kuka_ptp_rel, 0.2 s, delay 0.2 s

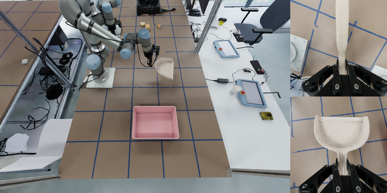R joints 78 -92 125 -134 -89 -4, 488 -337 153, 20 -2 -98, -14 -99 0, 30. L joints -141 -76 -131 -62 90 -73, 120 20 149, 0 1 -100, 36 -93 -1, 25. Camera 439 -1131 998, -1 48 -88, 100 0 -1

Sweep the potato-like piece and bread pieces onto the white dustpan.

R: GRIP(0.0)
L: PTP_REL {A1 8.23, A2 -2.66, A3 2.80, A4 -0.06, A5 -0.03, A6 -8.18}
L: GRIP(0.0)
